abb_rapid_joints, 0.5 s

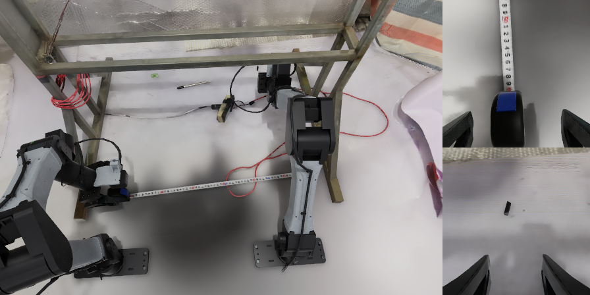R joints -2 130 87 9 -4 -2, 613 -263 61, 83 3 -55, 3 -100 -1, 45. L joints 18 78 50 -71 24 107, 185 240 86, -1 -43 -90, -100 -5 4, 73. Camera -86 -48 826, 47 -3 -88, -6 -100 0
T_ROB_R: MoveAbsJ [-2.3,130.3,87.5,9.3,-3.6,-1.7], vmax, fine, tool0;
T_ROB_R: g_MoveTo 44.5;
T_ROB_L: MoveAbsJ [18.2,77.9,49.6,-70.8,23.9,106.7], vmax, fine, tool0;
T_ROB_L: g_MoveTo 73.4;

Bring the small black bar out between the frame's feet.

T_ROB_R: MoveAbsJ [-0.5,141.8,106.6,1.4,-0.6,-0.2], vmax, fine, tool0;
T_ROB_R: g_MoveTo 44.1;
T_ROB_L: g_MoveTo 74.2;
